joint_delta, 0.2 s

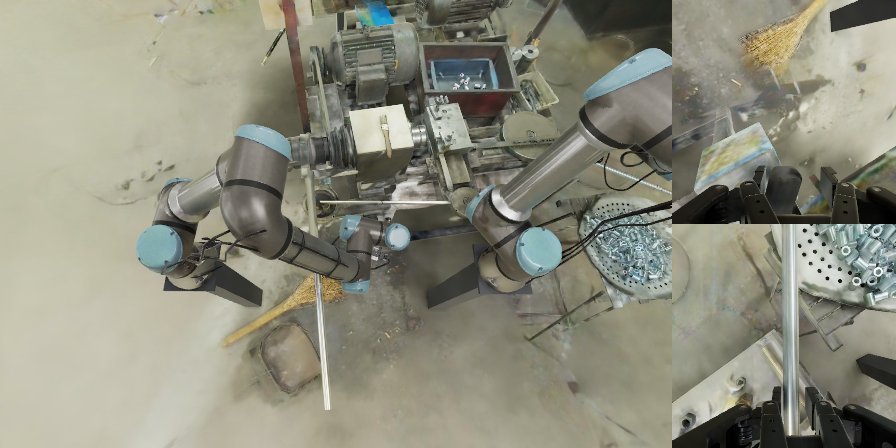R joints 34 -74 119 -135 -90 -119, 387 -829 826, 0 0 -100, -89 45 0, 26. L joints -6 -44 100 -128 -70 -83, 170 -71 668, 38 25 -89, 20 92 34, 56. Camera -237 12 1846, 34 2 -94, 1 -100 -2

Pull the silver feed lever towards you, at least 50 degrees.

R495492511496500520499 L502497505496500502499
